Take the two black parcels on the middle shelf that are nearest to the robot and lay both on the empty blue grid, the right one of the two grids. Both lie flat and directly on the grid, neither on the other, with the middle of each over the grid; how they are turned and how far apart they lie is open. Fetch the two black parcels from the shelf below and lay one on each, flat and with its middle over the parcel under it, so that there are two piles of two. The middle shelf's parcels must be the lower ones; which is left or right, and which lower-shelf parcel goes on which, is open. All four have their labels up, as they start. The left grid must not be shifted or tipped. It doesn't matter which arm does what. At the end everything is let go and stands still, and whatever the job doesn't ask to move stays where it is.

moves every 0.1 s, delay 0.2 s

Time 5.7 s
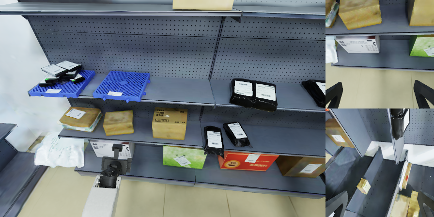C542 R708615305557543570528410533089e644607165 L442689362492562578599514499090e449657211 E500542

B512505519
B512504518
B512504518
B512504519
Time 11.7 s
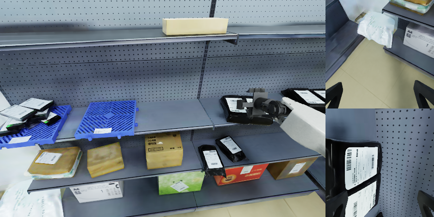C536 R611614420495543590498410543089e659607273 L377689283441562553574514566090e484656176 E457537

R502502514500499500500
R503503528500498500500
R505503548500498500500e483508538
R504501561500497500500e479506548
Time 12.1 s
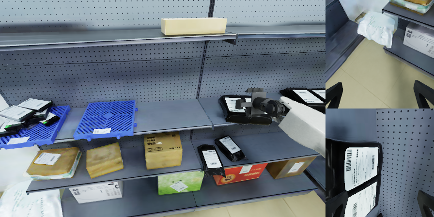C536 R612617424494544590497410544089e658607278 L377689282441562552574514566090e484656176 E456537

R505502567500497500500e479499554
R507503570501497500500e481489557
R505505553
R502511532
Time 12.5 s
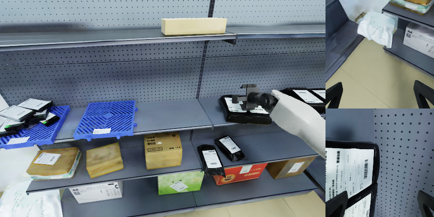C536 R613620442490545589495411545089e653608290 L377689282441562552574514566090e484656176 E456537

R500524512
R501535503
R503531500
R502527500
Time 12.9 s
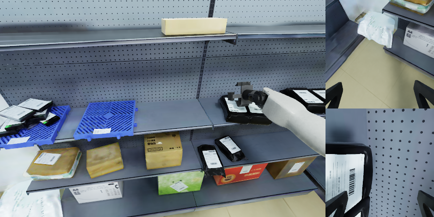C536 R614628454489543589494410543089e649606301 L377689282441562552574514566090e484656176 E456537

R499517486
R498514471
R498517462496500500500
R498517462496499499500
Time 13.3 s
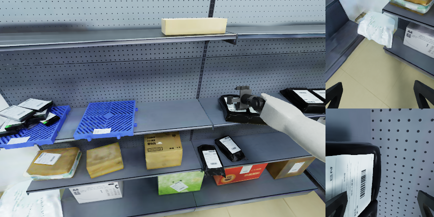C536 R613630452489540591495408539089e649609298 L377689282441562552574514566090e484656176 E456537

R500503475496500499500
R502491487496500500500
R502474496497501500500
R500458499
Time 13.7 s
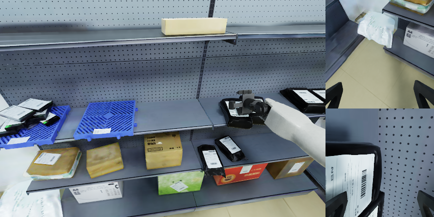C536 R612630442489543589494410543089e652609290 L377689282441562552574514566090e484656176 E456537

R496458485502501500500
R492467469504502500500
R492494448503503500500e499524454
R495517436502505501500e494535439
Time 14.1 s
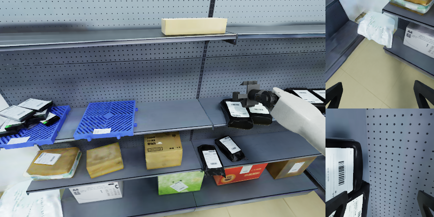C536 R611611438490539591495408539089e654609286 L377689282441562552574514566090e484656176 E456537

R498517436503506502500e490535436
R496512437504505502500e489531436
R495508449504504501500e487526447
R497507460503504501500e486521458
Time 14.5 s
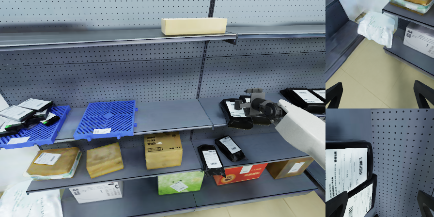C536 R610616420495538592497407537089e653616272 L377689282441562552574514566090e484656176 E456537

R499505479
R500503494
R501498501
R501497501
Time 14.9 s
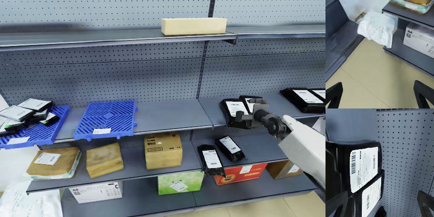C536 R607619407497535594499406535089e649623258 L377689282441562552574514566090e484656176 E456537

R501498501
R501498501
hold
hold
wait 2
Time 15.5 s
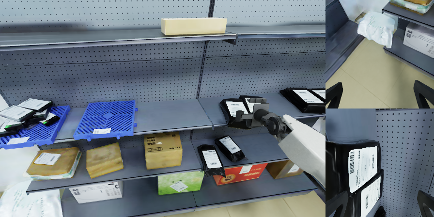C536 R608618407497535594499406535089e648624257 L377689282441562552574514566090e484656176 E456537

R500512498505500500500
R501525496509500501500
R501547490511499502500
R503556488512500502500e464531462
R504556489513501502500e462530468
R502552491514501503500
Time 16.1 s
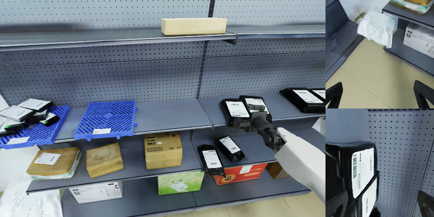C536 R608629405497516599497401516089e641630250 L377689282441562552574514566090e484656176 E456537

R502541504509500502500
R505526517505500501500
R504506528503500500500
R500498531
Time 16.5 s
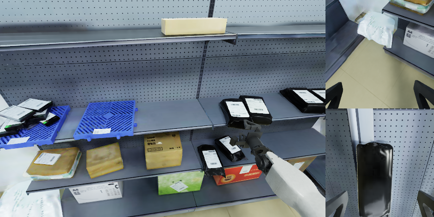C536 R609646405498502600500400502089e631637244 L377689282441562552574514566090e484656176 E456537

R499497529
R500499526
R500502514499499501460
R498502505499499501460
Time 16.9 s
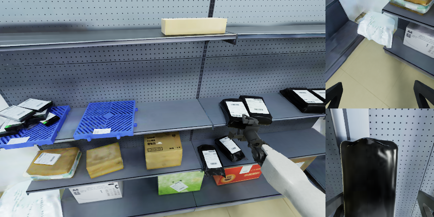C536 R611644417498499600499400499089e630639254 L377689282441562552574514566090e484656176 E456537

R498503499500499500460
R498502499500499500460
R498501499500499501460
R498501499500500501460
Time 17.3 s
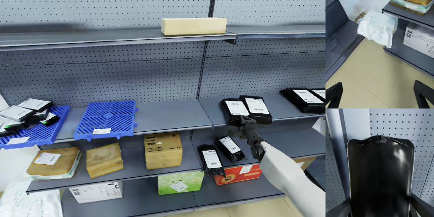C536 R611645419497500600499400500058e630639257 L377689282441562552574514566090e484656176 E456537

R499486498
R499470498
R499462497
R501461499
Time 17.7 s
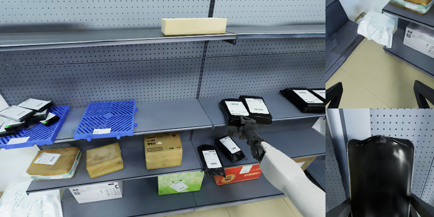C536 R610644418497502600500400502058e630639256 L377689282441562552574514566090e484656176 E456537

R500477500
R499491500
hold
hold
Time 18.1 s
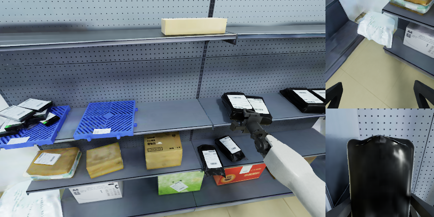C536 R611633417497501600500400500058e633637256 L377689282441562552574514566090e484656176 E456537

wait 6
R487499497500499500490
R473498494500498500490
R452497490500496500490
R440495488500495500490
R434492487501495500490
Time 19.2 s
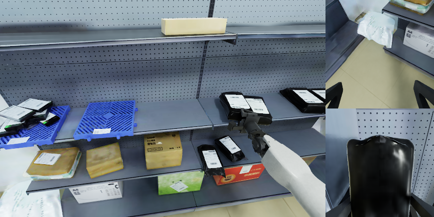C536 R602632416495501600499400501058e631638256 L377689282441562552574514566090e484656176 E456537

R433491487502495500490
R432492487501496500490
R431492488501496501490
R431491488501496501490
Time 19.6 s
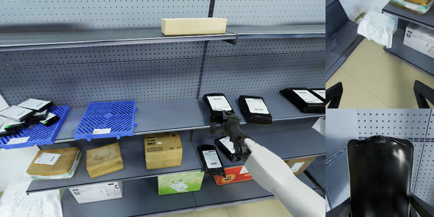C536 R578631411489501599499400501058e627641258 L377689282441562552574514566090e484656176 E456537

R431490489502496500490e483507522
R431491490502496500490e482507525
R431492491502495500490
R432492492502496501490
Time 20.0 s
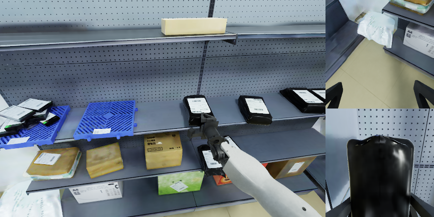C536 R545631405483501599499400501058e618645265 L377689282441562552574514566090e484656176 E456537

R432494492501497501490
R431496493501497500490
R430497493501497500490
R431496493501497501490e446513511
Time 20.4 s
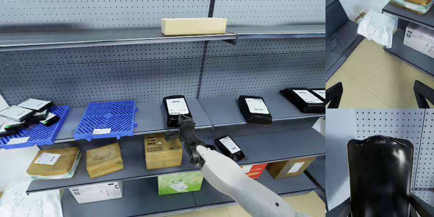C536 R517629401477500597499400500058e606649274 L377689282441562552574514566090e484656176 E456537

R431496493501497501490e441513505
R429497491501497501490
R426499489500497501490
R429498491500497501490
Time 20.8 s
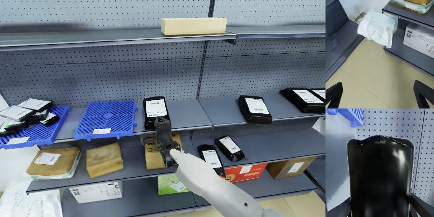C536 R490630398473500596499400499058e587653278 L377689282441562552574514566090e484656176 E456537

R430496493500497501490e436502498
R429496492501497501490e434499494
R423499489500497501490e432496494
R418499485500495501490
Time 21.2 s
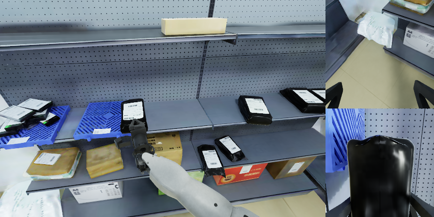C536 R465630396471499596499400498058e565653281 L377689282441562552574514566090e484656176 E456537

R423497487500496501490
R429495490501497500490
R432495492501497500490
R442498492501497501490
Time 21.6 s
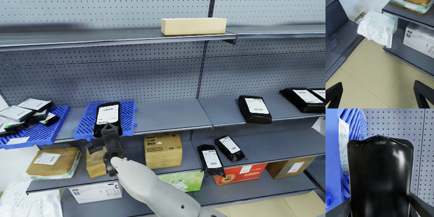C536 R437632391465500594499400500058e545650280 L377689282441562552574514566090e484656176 E456537

R453501492
R471511494
R483520495501499500490
R493525498
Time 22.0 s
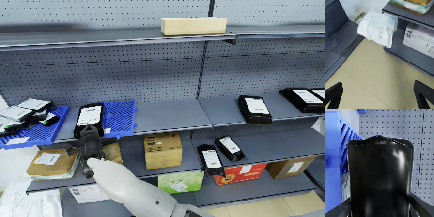C536 R417632389463499593501400499058e529645281 L377689282441562552574514566090e484656176 E456537

R498528499
R499517499
R498507499e503500504
R497504498e502500504
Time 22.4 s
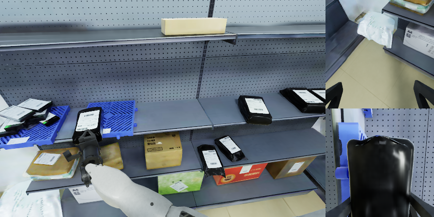C536 R415640389463497593500400497058e526644280 L377689282441562552574514566090e484656176 E456537

R498503499
R499503499
R499504499
R498503499
